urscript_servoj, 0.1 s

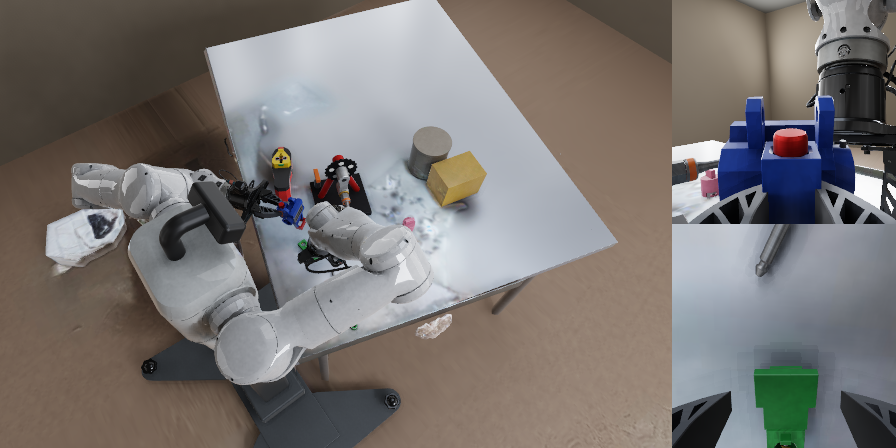R joints 20 -78 -44 -112 -90 -33 -5, 284 53 56, -2 25 -97, -100 -9 0, 59. L joints -43 39 85 -104 -52 -41 -53, 264 186 135, 52 -85 12, -85 -53 -4, 25. Camera -6 -449 1199, 30 41 -86, 81 -59 0
servoj([0.3487, -1.3618, -0.7716, -1.9540, -1.5741, -0.5687, -0.0947]) # right
rq_move(87) # right
servoj([-0.7494, 0.6721, 1.4784, -1.8117, -0.9007, -0.7147, -0.9227]) # left
rq_move(184) # left

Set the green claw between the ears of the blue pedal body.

servoj([0.3286, -1.3713, -0.7767, -1.9452, -1.5783, -0.5598, -0.0803]) # right
rq_move(84) # right
rq_move(255) # left
